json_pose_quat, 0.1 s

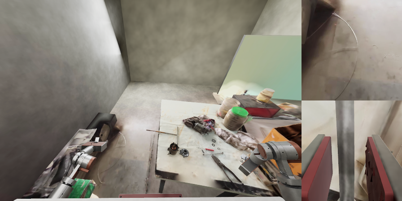R 308 -605 99, 12 -41 -91, 42 -81 42, 17. L 550 421 -15, 75 1 -66, -1 -100 -3, 84. Base. Camera 58 -2 801, 80 0 -61, -1 -100 0
{"right": {"position": [0.308, -0.605, 0.099], "rotation": [0.217, 0.950, 0.222, 0.015], "gripper": 0.017}, "left": {"position": [0.550, 0.421, -0.015], "rotation": [0.009, -0.911, 0.010, -0.413], "gripper": 0.084}, "base": [0.000, 0.000, 0.000]}

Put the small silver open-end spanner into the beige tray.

{"right": {"position": [0.308, -0.655, 0.102], "rotation": [0.294, 0.946, 0.135, 0.020], "gripper": 0.000}, "left": {"rotation": [0.009, -0.911, 0.010, -0.412]}, "base": [0.000, 0.000, -0.001]}
